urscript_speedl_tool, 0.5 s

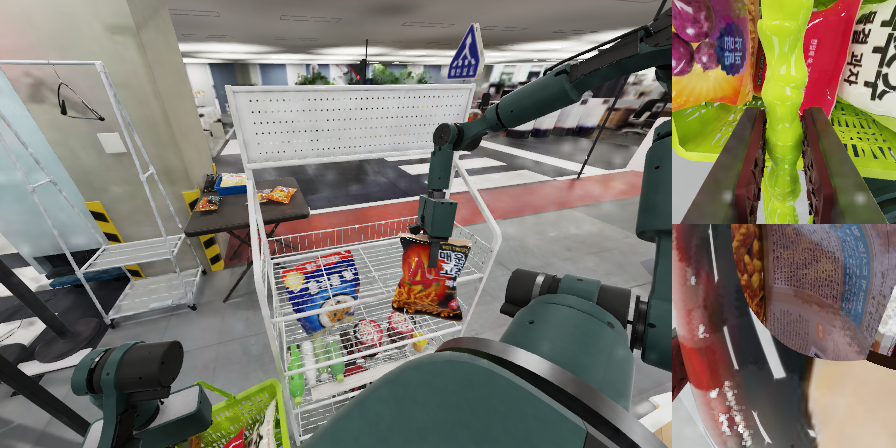R 221 358 439, -5 95 -32, 14 32 94, 69. L -306 583 153, 0 100 0, 93 0 36, 13. Base. Head -39 32. Camera 1437, -1 51 86, 100 1 0

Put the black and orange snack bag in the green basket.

speedl(in_tool([0.125, -0.197, 0.080, 0.04, 0.18, 0.55]), a=5) # right
rq_move(62) # right
speedl(in_tool([0.000, 0.000, 0.000, 0.00, 0.00, 0.00]), a=5) # left
rq_move(255) # left
set_base([0.000, 0.000, 0.000])
set_head([0.00, 0.00])
